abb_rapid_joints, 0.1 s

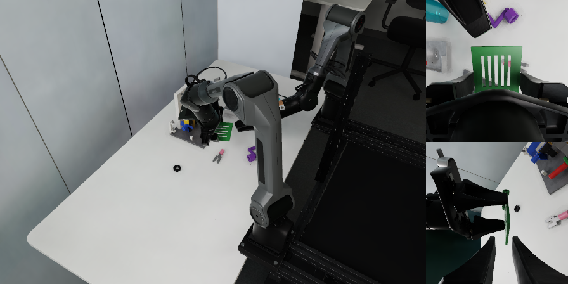R joints 75 102 -29 44 -51 52, 224 25 170, 72 58 -39, -7 -50 -87, 20. L joints -22 106 -64 -38 50 -14, 291 62 151, -5 -48 -87, -26 85 -46, 65. Camera -106 758 851, 37 -63 -69, -86 -51 0
T_ROB_R: MoveAbsJ [74.5,101.8,-29.0,43.9,-50.5,52.1], vmax, fine, tool0;
T_ROB_R: g_MoveTo 20.2;
T_ROB_L: MoveAbsJ [-21.8,106.1,-64.2,-37.9,50.1,-13.7], vmax, fine, tool0;
T_ROB_L: g_MoveTo 65.0;

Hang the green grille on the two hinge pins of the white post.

T_ROB_R: g_MoveTo 19.4;
T_ROB_L: MoveAbsJ [-21.8,105.8,-64.9,-38.0,50.8,-13.3], vmax, fine, tool0;
T_ROB_L: g_MoveTo 23.9;
